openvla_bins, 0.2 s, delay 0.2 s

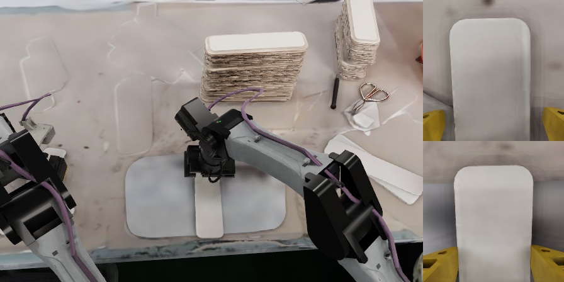R -11 69 905, -12 33 94, 99 1 13, 57. L -401 72 907, 7 32 95, 98 13 -12, 77. Camera 769, 0 -63 -78

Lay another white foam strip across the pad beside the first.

128 127 127 129 128 128 147 127 126 127 129 127 129 206
